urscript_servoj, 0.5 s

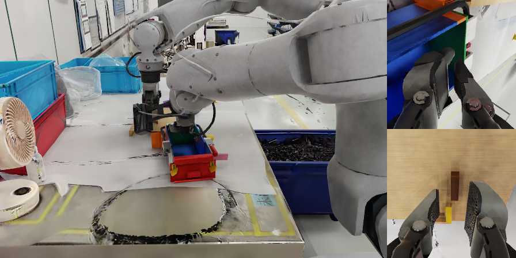R joints 30 -83 -62 -51 -114 -21 -64, 555 -191 44, 0 0 -100, 6 100 0, 25. L joints -9 -56 15 -89 -73 20 -26, 467 -29 80, 13 -74 -67, 12 -66 75, 0. Camera 447 791 400, -2 -93 -38, -100 2 0
servoj([0.5181, -1.4401, -1.0821, -0.8929, -1.9947, -0.3726, -1.1221]) # right
rq_move(202) # right
servoj([-0.1584, -0.9834, 0.2618, -1.5477, -1.2658, 0.3563, -0.4617]) # left
rq_move(255) # left

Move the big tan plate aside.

servoj([0.4970, -1.4399, -1.0803, -0.8895, -1.9927, -0.3713, -1.1026]) # right
rq_move(212) # right
